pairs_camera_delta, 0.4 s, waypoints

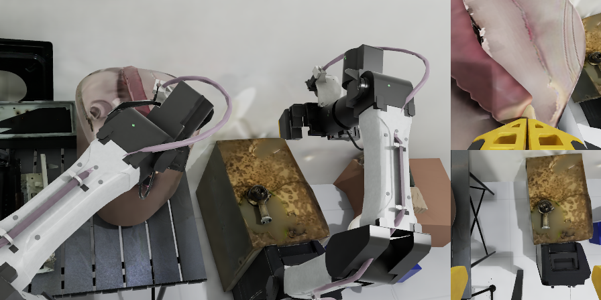R 171 -40 898, -32 19 93, 95 0 32, 94. L -119 -13 790, -13 -7 99, 96 25 14, 0. Camera 895, 27 -61 -74

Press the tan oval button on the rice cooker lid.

R: position x=+0 y=+0 z=+0 | L: position x=-4 y=+7 z=+5 rotation rx=-2.2 ry=-0.4 rz=+0.6
